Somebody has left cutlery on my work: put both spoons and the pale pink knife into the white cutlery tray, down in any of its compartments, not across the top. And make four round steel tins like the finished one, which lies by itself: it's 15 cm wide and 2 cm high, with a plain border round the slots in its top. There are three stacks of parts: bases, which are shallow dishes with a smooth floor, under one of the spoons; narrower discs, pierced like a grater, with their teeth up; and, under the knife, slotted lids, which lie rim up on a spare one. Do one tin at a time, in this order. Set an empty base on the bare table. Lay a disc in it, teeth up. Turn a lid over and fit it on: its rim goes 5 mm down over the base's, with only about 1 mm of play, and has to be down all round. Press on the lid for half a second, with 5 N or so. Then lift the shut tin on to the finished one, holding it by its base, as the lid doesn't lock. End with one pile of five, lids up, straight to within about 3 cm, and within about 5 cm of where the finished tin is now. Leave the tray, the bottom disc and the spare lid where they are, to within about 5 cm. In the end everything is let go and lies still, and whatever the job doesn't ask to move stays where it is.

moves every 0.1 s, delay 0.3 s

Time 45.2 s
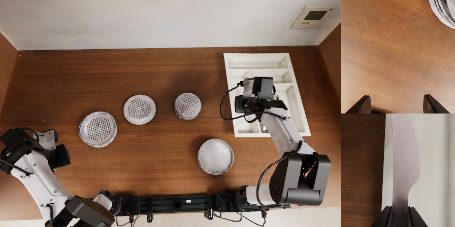C569 R582708341498589546600500503014 L408697279496599511592499539042

R504533503
R499541497
R498538496
R498533496
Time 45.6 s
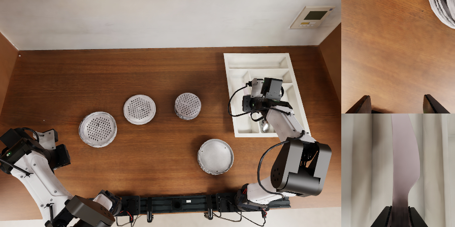C569 R589716345500587550600500501014 L408697279496599511592499539042

R499521498
R499513498
R499505500
R499502500
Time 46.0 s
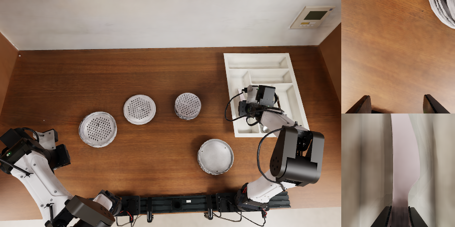C569 R589728344499588548600500501014 L408697279496599511592499539042

hold
hold
R499501500501498501514
R499500500501498501514
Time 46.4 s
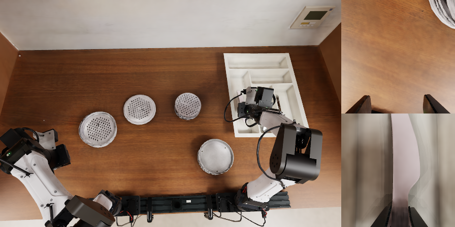C569 R589729344499588548600500501014 L408697279496599511592499539042

R500495500501499501511
R500488500
R499472499
R499455501
R494437503504499500500
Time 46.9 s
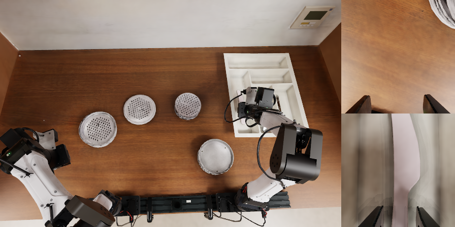C569 R589729344498588548600502502026 L408697279496599511592499539042

R488428503505499501500
R480439496503499503500
R475451490501499504500
R470461486499499505500
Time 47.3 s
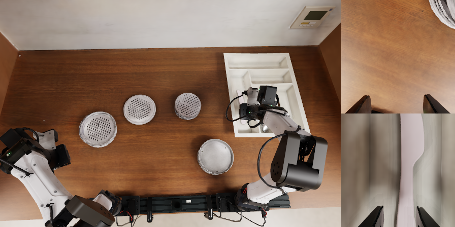C569 R587719337496592540600504502026 L408697279496599511592499539042

R478468494502500503500
R478469495502501503514
R474470488500501503514
R469469482498500503507
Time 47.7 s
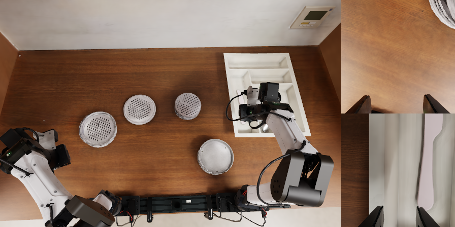C569 R580711330491594533600508504026 L408697279496599511592499539042

R476470490
R477472489501502501500
R474474484498502501500
R471473480497502500500
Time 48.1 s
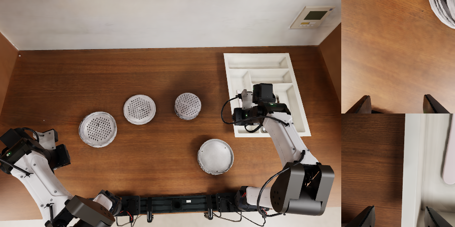C569 R572707322488596526599511505039 L408697279496599511592499539042

R472473481499503499500
R472474481499503498500
R472475479498503498500
R480478487500504498500
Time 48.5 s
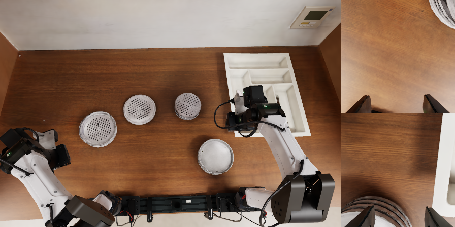C569 R563704313486598516599513506039 L408697279496599511592499539042

R480479487501504497500
R477479483500504496500
R473478478499503496500
R473478479500504496500
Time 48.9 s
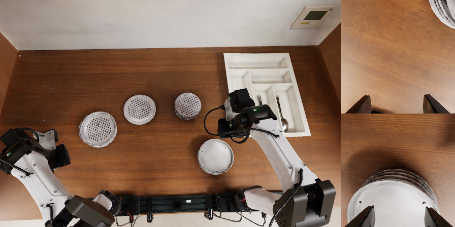C569 R555701304488599507599512506039 L408697279496599511592499539042

R475480481501505496500
R478481484502505496500
R486484492504506497500
R488485495504505497500
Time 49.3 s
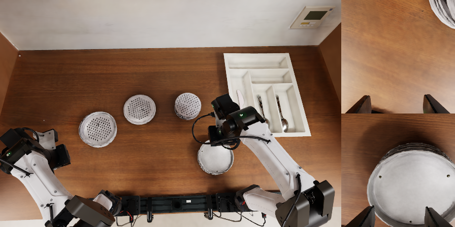C569 R545698294492600499599508508039 L408697279496599511592499539042

R490486495503504497500
R489486495503503497500
R490488497503503498500
R491490498503503498500
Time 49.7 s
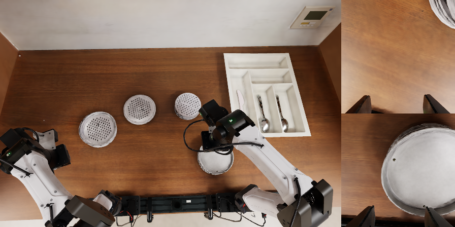C569 R541696289496600497600504506039 L408697279496599511592499539042

R493490499503502498500
R493490499503502498500
R493490499504502498500
R492490498503502498500
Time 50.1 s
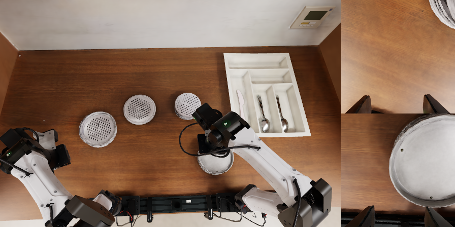C569 R538695287497600496600503505039 L408697279496599511592499539042

R494491500503502498500
R496491503504502499500
R498491504504501499500
R498491505504501499500
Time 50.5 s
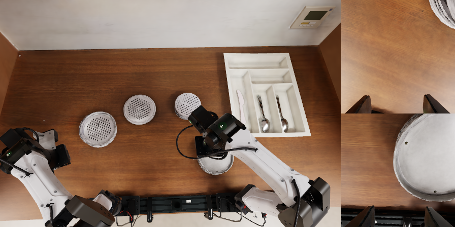C569 R536695285499600495600501505039 L408697279496599511592499539042

R498491505504500499500
R498491505504500499500
R499493503504500499500
R500496502
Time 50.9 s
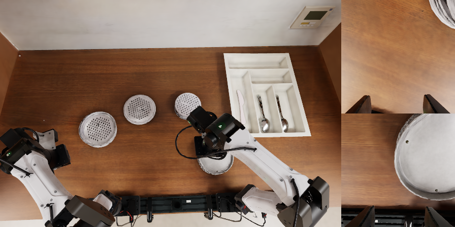C569 R536695285499600495600501504039 L408697279496599511592499539042

R500498501
R500498501
hold
hold
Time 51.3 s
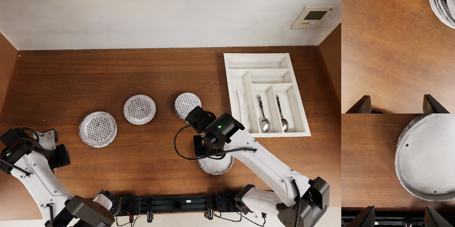C569 R536693286501600498600499504039 L408697279496599511592499539042

hold
R499503499
R499508500
R499523499
R500538498
R504548493497500498500
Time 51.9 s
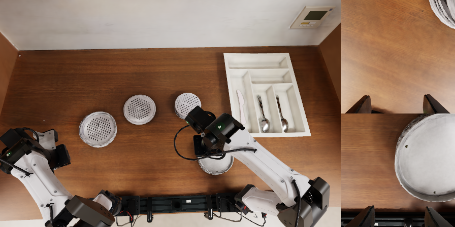C569 R535693286501600499600499504039 L408697279496599511592499539042

R505548492496500497500
R506540492496500497500
R506536492495500497500
R506532492496500497500
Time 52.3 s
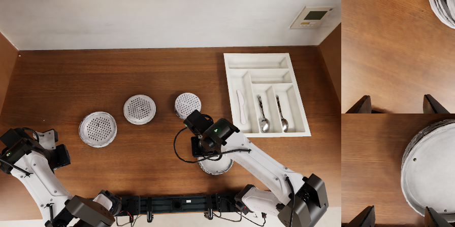C569 R534704288498600502600502504039 L408697279496599511592499539042

R506530492496500497500
R507527491496500497500
R507521492496500497500
R507519492496500497500
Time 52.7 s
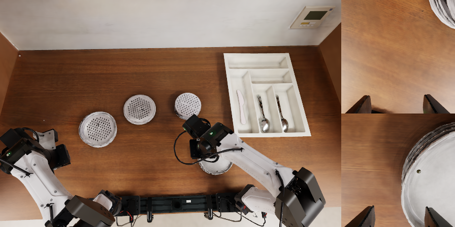C569 R534712287498600501600502504040 L408697279496599511592499539042

R506519493496500497500
R506521493496500497500
R507521492496500497500
R507519492496500497500
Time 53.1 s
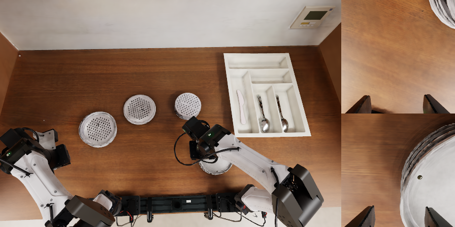C569 R534715287498600501600502504040 L408697279496599511592499539042

R507517492496500498500
R507516492497500498500
R507514491496500498500
R507512492496500497500
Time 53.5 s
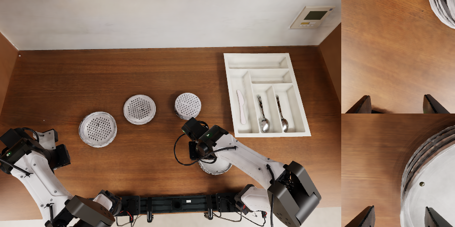C569 R534718288499600501600501504040 L408697279496599511592499539042

R506511492496500498500
R506511493497500498500
R506511493497500498500
R505509494497500498500
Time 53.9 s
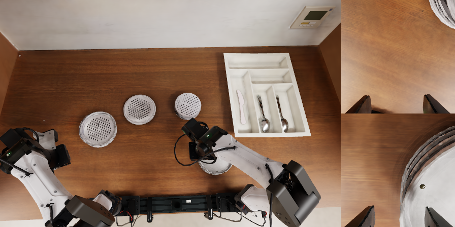C569 R534719287499600501600501504040 L408697279496599511592499539042

R503505496
R501502498
hold
hold
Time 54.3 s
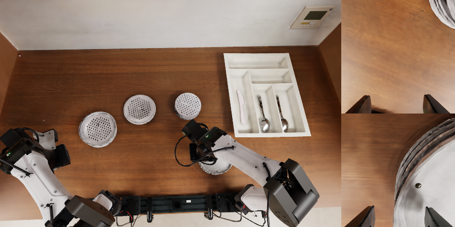C569 R535721286501600498600499504040 L408697279496599511592499539042

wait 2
R500500500500500500461
R500500500500500500461
R500500500500500500486
hold
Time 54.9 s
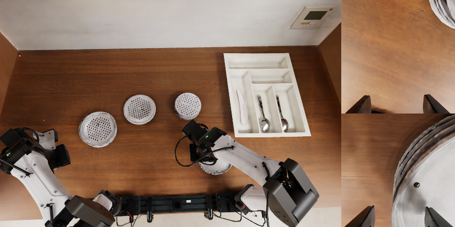C569 R535721285501600498600499504015 L408697279496599511592499539042

R500499500
hold
R500495501
R500490501
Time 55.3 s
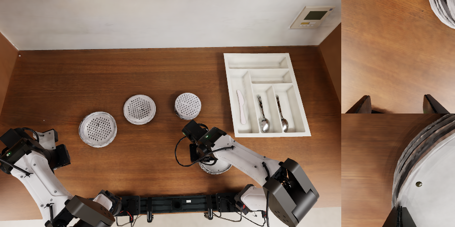C569 R535721285501600498600499504002 L408697279496599511592499539042

R490484506
R479478513
R464480522503500503499
R458487522502501502499
R456492521
R456493521
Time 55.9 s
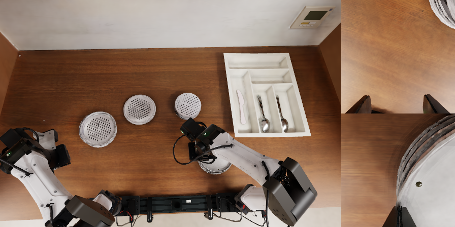C569 R531718288501600497600499505002 L408697279496599511592499539042

R456493522502502502499
R456494521502502502499
R466494515
R466496515
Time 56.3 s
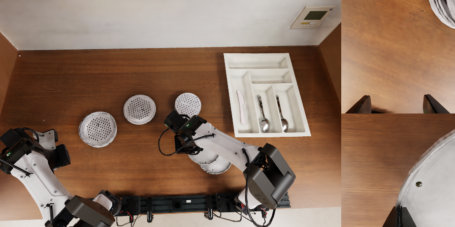C569 R518717295502600497600498505002 L408697279496599511592499539042

R463496517
R456497521
R466497515
R466498515
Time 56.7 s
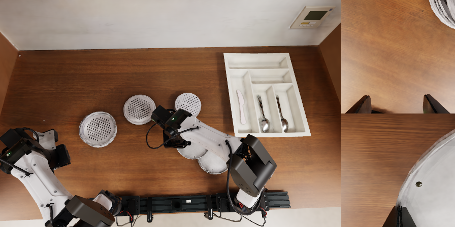C569 R507718300502600497600498505002 L408697279496599511592499539042

R464499516
R462500516
R464505514
R467506513
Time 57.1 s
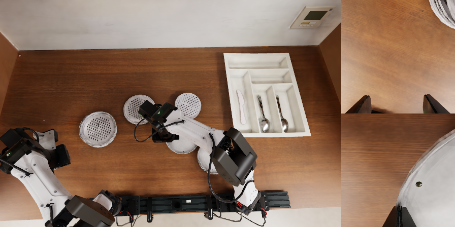C569 R497719306502600498600498504002 L408697279496599511592499539042

R471506512
R479509508
R483509505
R486509504
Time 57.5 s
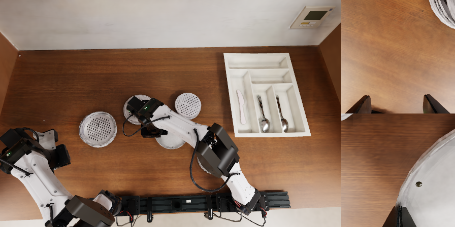C569 R487723310502600498600498504002 L408697279496599511592499539042

R487507503
R489505503
R489504502
R491504501
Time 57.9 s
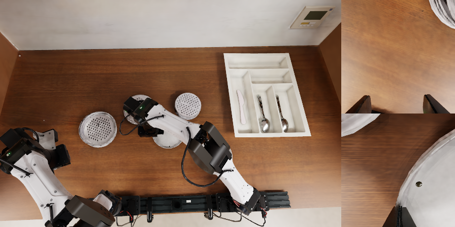C569 R485727311503600496600497504002 L408697279496599511592499539042

R493507500
R495507499
R497508497
R497508497
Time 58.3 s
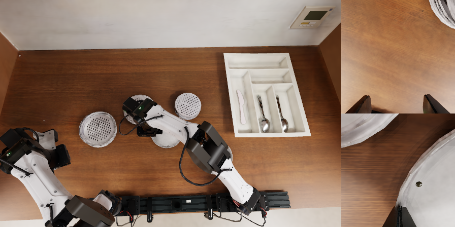C569 R483729312501600498600499504002 L408697279496599511592499539042

R498507496
R499506496
R499505496
R498505496
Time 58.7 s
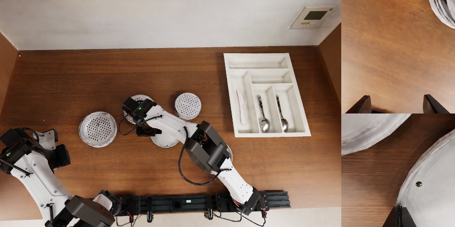C569 R483730313500600499600500504002 L408697279496599511592499539042

R499505496
R499504496
R499501498
hold
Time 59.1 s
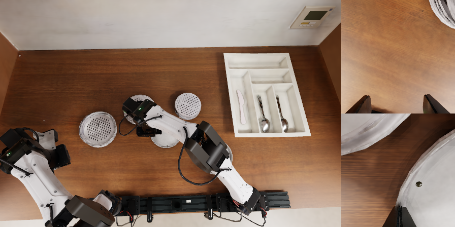C569 R483731312501600498600499504002 L408697279496599511592499539042

hold
hold
R500499500500500500523 L507500505501500500500
R500498500500500500523 L514501509502501499500
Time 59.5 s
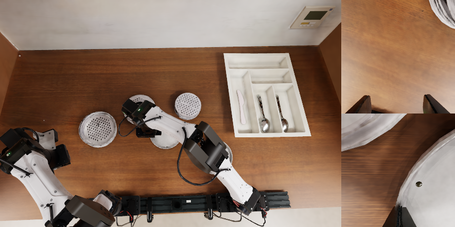C569 R483731312501600498600499504002 L408697279496599511592499539042

R500495500500500500514 L532503520504503497500
R500491500 L548505529506504495500
R502481504500500501500 L560506537507504493500
R505471507499500503500 L564506539508502491500
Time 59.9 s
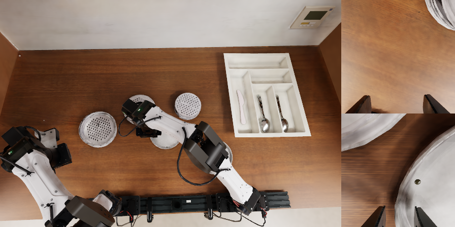C569 R483731312501600498600499503023 L411697281497599511593498536041

R515463518499500507518 L566507539507500489500
R525458526498499511518 L567507538505499487500
R540453536497500515509 L567508538503499486500
R550455537496499517500 L567510537501500485500
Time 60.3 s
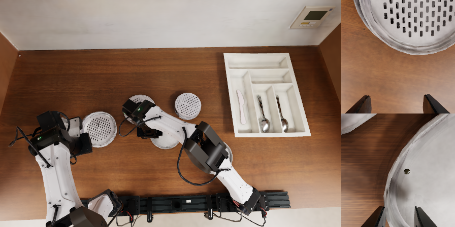C569 R485730310504600494600496504033 L431699295504598518596492525041

R552461534496497518500 L568508539500501485500
R551466530497495519500 L569504542501501486500
R552467530500494521500 L569501544500502486500
R554466531502494523500 L569501542499503485500
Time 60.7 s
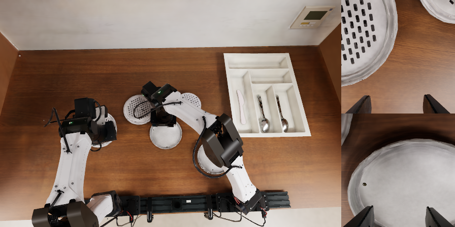C569 R501720322491599488600509498041 L452703307516597519596480519041

R551466531504495522500 L568502542498504485500
R545468529507495521500 L569502541497504485500
R537472524508494519500 L567501539496505486500
R534473521509494518500 L566501537496505487500
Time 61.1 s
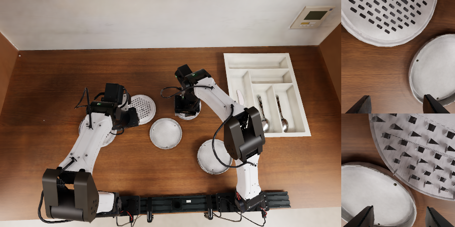C569 R520715333473595485596526495041 L473705321529594517594469513041

R531476519510495517500 L561500534495506488500
R529479519511496515500 L557501529494506488500
R521487514510496512500 L551501525494506489500
R514496511509496510500 L548502522495506490500
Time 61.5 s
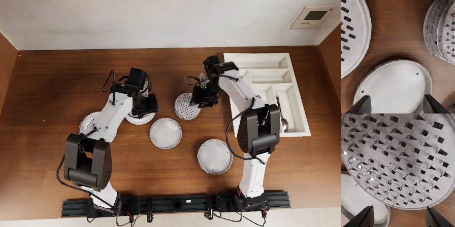C569 R534713341459590488591541496041 L493707335540591511591459509041

R507498505506497507500 L539506516496505492500
R504498502504497505500 L531510511496504494500
R503496501503498504500 L520512504497502496500
R503495502503499504500 L513511501498501496500
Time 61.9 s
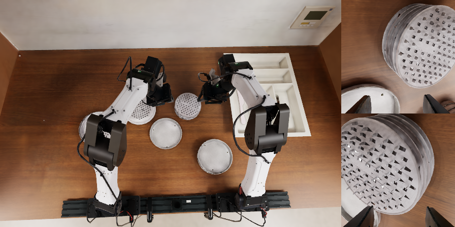C569 R539714344452587493587548499041 L506708344547588504588452506041

R503495502503499503500 L510506500499501497500
R504495502503499503500 L509505497498501497500
R504494502503499503500 L508506497498501498500
R504494502503500503500 L508506497
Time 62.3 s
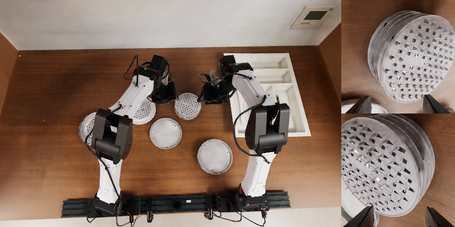C569 R539714344451587493587550501041 L509711345549587502587451506041

R503494502503500502500 L508506497
R501493501 L508506497
R500492501 L507504497
R500492502 L504502498
